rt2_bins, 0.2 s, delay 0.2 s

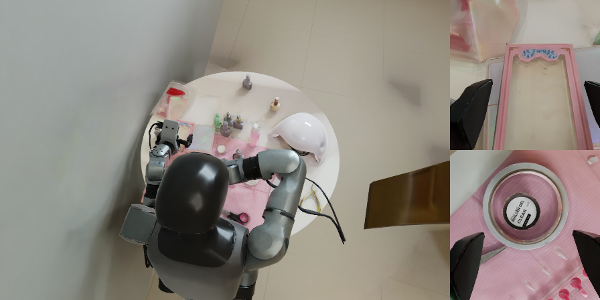R 151 43 59, -20 26 -94, 76 65 2, 74. L 363 186 50, 86 -7 -51, -8 -100 -1, 79. Camera -82 -69 897, 44 9 -90, 21 -98 0

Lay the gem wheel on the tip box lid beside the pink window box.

0 142 112 126 140 133 102 19 124 132 139 129 126 128 8
